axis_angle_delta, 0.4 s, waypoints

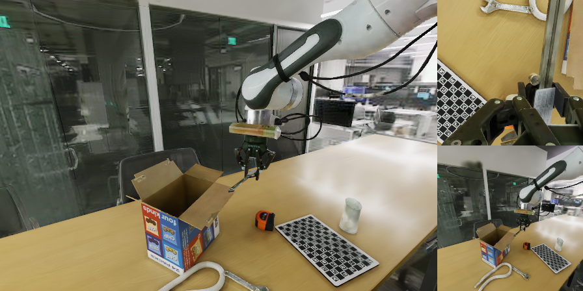R 617 74 296, -9 15 -98, 75 66 3, 36. Camera 62 431 608, 88 -38 -30, -40 -91 -3

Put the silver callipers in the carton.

position: 5.5 3.3 3.1; rotation: -0.61 -0.73 -0.31 13.7; gripper: 0.0
